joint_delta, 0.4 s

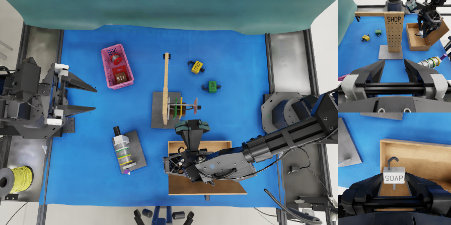R joints 26 13 10 -8 59 112, -158 -67 104, 8 15 -99, 12 -98 -14, 44. L joints 2 -57 62 -7 16 6, 0 196 250, -1 -90 -44, -100 0 0, 42. Camera -132 -15 771, 19 0 -98, 2 -100 1

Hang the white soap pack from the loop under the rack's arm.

R503401531401420447489 L500500500500500500499
